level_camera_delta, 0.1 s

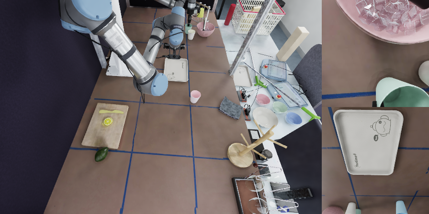R 112 704 1004, 5 72 69, -100 1 7, 88. L 332 919 1749, -1 99 -12, -7 -12 -99, 6. Camera 1004, 2 83 56, 100 -2 0

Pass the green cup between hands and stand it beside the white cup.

R500500500500500500499 L500505499500500500494
